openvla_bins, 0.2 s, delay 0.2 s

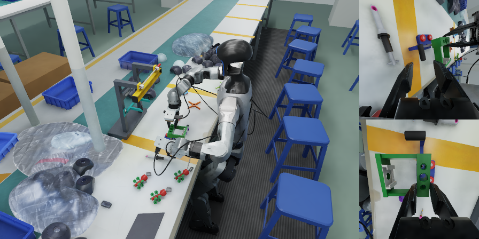R -37 39 1247, -6 92 39, -98 -14 17, 22. L -29 123 1148, -13 1 99, 37 -93 5, 37. Camera 893, 0 -78 -63

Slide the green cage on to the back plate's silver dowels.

128 128 128 128 128 128 0 128 128 128 128 128 128 116
